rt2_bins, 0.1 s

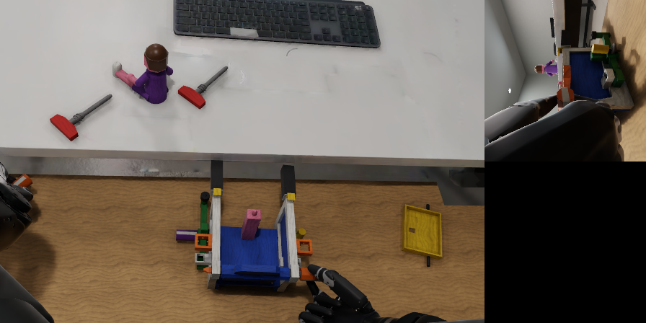R 340 -23 -26, 87 49 1, 0 1 -100, 16, tips -22 95 165, -23 134 173, -27 102 120, -46 104 116, -64 103 111. L 488 441 -76, 40 -31 -86, 60 80 -1, 18, tips -5 94 163, -4 135 174, 7 99 121, 26 105 118, 44 109 116. Camera 8 192 713, 57 -13 -81, -2 -99 14

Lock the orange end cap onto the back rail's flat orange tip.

0 128 128 128 128 128 128 255 128 128 128 128 128 128 128 128 128 128 128 128 128 128 128 127 126 127 127 128 126 255 128 128 128 128 128 128 128 128 128 128 128 128 128 128 128
